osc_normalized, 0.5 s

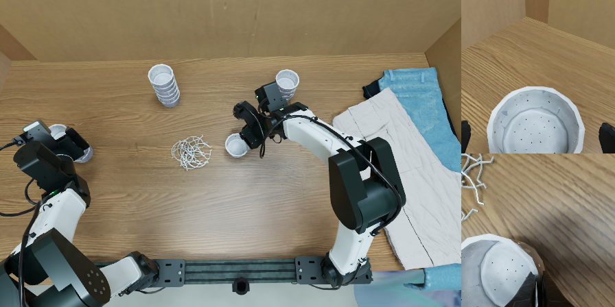R 395 -24 60, 15 47 -87, 73 -64 -22, 5. L 348 500 164, 74 54 -40, 58 -81 0, 90. Camera 75 32 801, 33 -2 -94, -2 -100 1

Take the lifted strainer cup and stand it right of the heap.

[-0.007, -0.003, -0.020, -0.003, 0.007, 0.000, 1.00, 0.063, 0.048, -0.066, 0.000, 0.000, 0.000, -1.00]
